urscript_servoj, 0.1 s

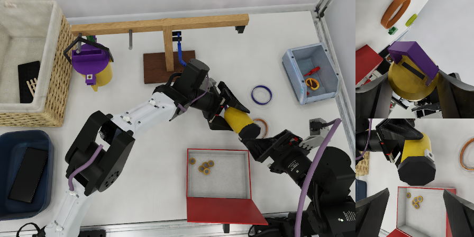R joints 4 25 18 -20 -17 41, 214 -219 143, 83 32 -44, -6 -75 -66, 80. L joints -43 140 101 -4 52 -92, 307 -186 96, -20 -89 -42, 54 -46 71, 58. Camera 68 -4 811, 33 -1 -94, -7 -100 -1
servoj([0.0701, 0.4437, 0.3111, -0.3485, -0.2960, 0.7109]) # right
rq_move(3) # right
servoj([-0.7485, 2.4419, 1.7646, -0.0746, 0.9053, -1.6013]) # left
rq_move(71) # left

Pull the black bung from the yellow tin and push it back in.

servoj([0.0904, 0.5583, 0.2853, -0.1775, -0.2653, 0.7234]) # right
rq_move(0) # right
rq_move(203) # left
